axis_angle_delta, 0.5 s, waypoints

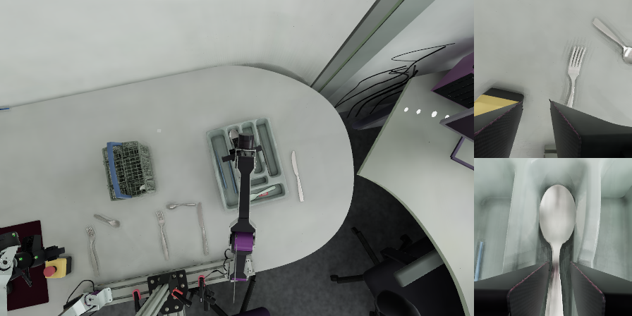R 488 -399 37, 35 4 -94, 11 -99 0, 23. L 223 376 129, -9 0 -100, 7 -100 0, 25. Camera 348 -358 1094, 10 -2 -99, -20 -98 0

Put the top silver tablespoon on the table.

right position: 0.2 0.2 -0.2; rotation: 0.12 -0.49 0.86 0.1; gripper: 0.0
left position: 0.0 0.0 0.0; rotation: 0.69 0.72 -0.07 0.1; gripper: 2.6
